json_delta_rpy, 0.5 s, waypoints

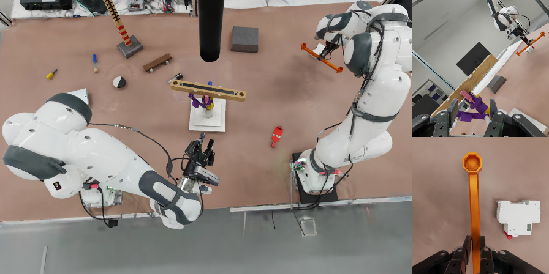R 572 -666 82, 2 1 -100, 73 -69 0, 14. L 82 -6 278, 92 -40 -3, -30 -65 -70, 48. Camera -177 11 1164, 29 -1 -96, -6 -100 0

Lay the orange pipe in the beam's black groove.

{"right": {"position": {"x": -20.6, "y": 174.2, "z": 99.9}, "rotation": {"roll": 2.0, "pitch": 1.2, "yaw": 8.1}, "grip": 0.00}, "left": {"position": {"x": -0.2, "y": 0.1, "z": -0.1}, "grip": 0.56}}
